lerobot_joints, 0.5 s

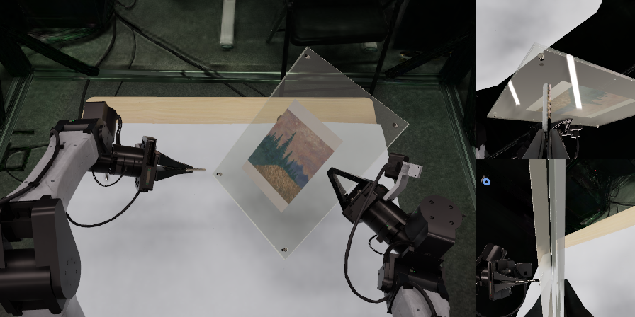R joints -17 63 25 29 -54 42, 327 -185 222, 78 62 -9, 35 -55 -75, 5. L joints 3 112 83 -60 67 -55, 374 95 157, 6 -92 -38, 81 -18 56, 5. Camera -4 -15 849, 50 1 -86, 0 -100 -1
{"right_j1.pos": -16.7, "right_j2.pos": 62.6, "right_j3.pos": 25.4, "right_j4.pos": 28.6, "right_j5.pos": -54.3, "right_j6.pos": 42.0, "right_grip.pos": 5, "left_j1.pos": 2.8, "left_j2.pos": 111.5, "left_j3.pos": 83.4, "left_j4.pos": -59.9, "left_j5.pos": 67.4, "left_j6.pos": -54.6, "left_grip.pos": 5}

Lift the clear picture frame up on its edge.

{"right_j1.pos": -16.8, "right_j2.pos": 63.0, "right_j3.pos": 25.9, "right_j4.pos": 29.0, "right_j5.pos": -54.7, "right_j6.pos": 41.9, "right_grip.pos": 0, "left_j1.pos": 1.8, "left_j2.pos": 112.7, "left_j3.pos": 82.6, "left_j4.pos": -59.2, "left_j5.pos": 68.4, "left_j6.pos": -56.0, "left_grip.pos": 0}
